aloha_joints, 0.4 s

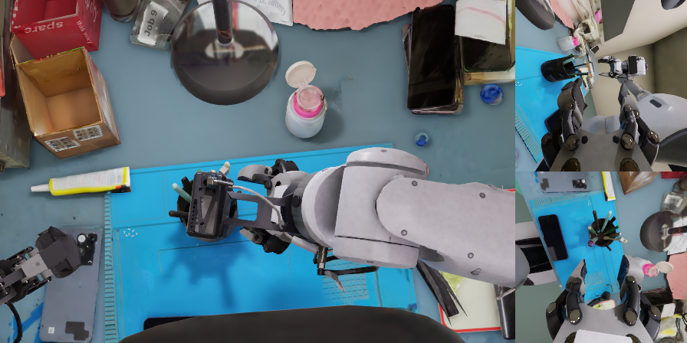R joints -22 -49 15 -121 -30 -5 66, 337 3 202, 18 49 -85, 98 -16 12, 59. L joints 102 -14 -57 -102 -41 -56 -19, 290 228 218, 50 -87 4, -19 -7 98, 59. Camera 189 1 1022, 23 -1 -97, -4 -100 0
[1.786, -0.242, -0.993, -1.786, -0.712, -0.976, -0.335, 0.49, -0.391, -0.858, 0.258, -2.104, -0.521, -0.091, 1.159, 0.49]

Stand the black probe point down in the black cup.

done
